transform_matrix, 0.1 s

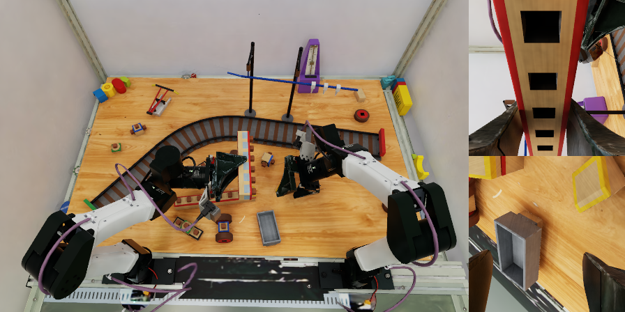R 219 -120 80, 6 66 -75, 20 -74 -64, 70. L 223 15 235, 2 -100 -3, -4 3 -100, 31. Camera -178 10 953, 51 3 -86, 2 -100 -2
right matrix: 0.977 0.204 0.064 0.219 0.111 -0.741 0.662 -0.120 0.182 -0.640 -0.747 0.080; gripper: 0.070
left matrix: -0.999 -0.043 0.020 0.223 -0.021 0.025 -0.999 0.015 0.043 -0.999 -0.026 0.235; gripper: 0.031

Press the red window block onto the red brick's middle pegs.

right matrix: 0.975 0.122 0.188 0.237 -0.084 -0.576 0.813 -0.090 0.208 -0.808 -0.551 0.120
left matrix: -1.000 0.001 0.010 0.223 -0.010 -0.001 -1.000 0.012 -0.001 -1.000 0.001 0.251; gripper: 0.018
